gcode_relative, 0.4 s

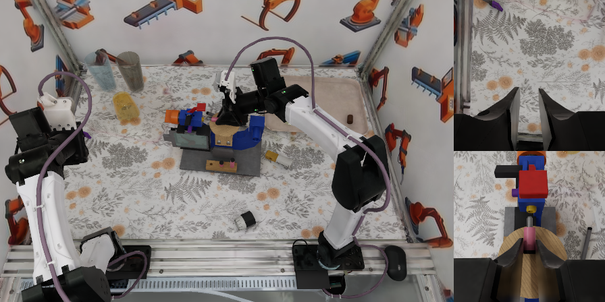R 352 9 216, 9 88 -46, 99 -11 0, 14. L 236 374 232, 71 6 -71, 9 -100 0, 22. Camera -172 7 954, 49 -2 -87, -1 -100 2

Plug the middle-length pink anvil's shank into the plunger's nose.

T1 G91 G1 X3.0 Y3.7 Z-4.0 A0.2 B-0.7 C-0.3 S0.0
T2 G91 G1 X0.0 Y0.0 Z0.0 A0.0 B0.0 C0.0 S21.1
